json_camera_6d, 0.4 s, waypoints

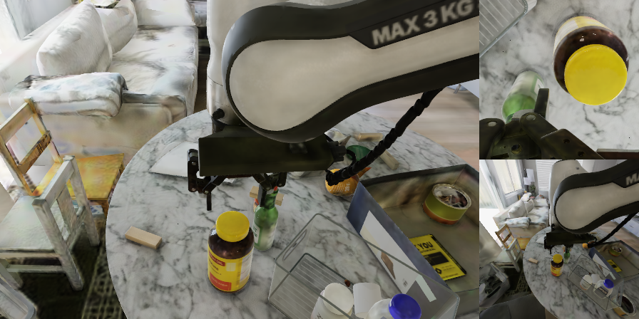R -7 70 498, -6 78 62, -99 5 -15, 79. Camera 569, 6 -78 -62
{"arm": {"position": [-0.007, 0.070, 0.498], "rotation": [0.145, 0.619, -0.772, -0.988, 0.045, -0.149], "gripper": 0.079}}

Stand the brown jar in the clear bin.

{"arm": {"position": [-0.010, 0.098, 0.516], "rotation": [0.141, 0.619, -0.773, -0.988, 0.044, -0.145], "gripper": 0.078}}
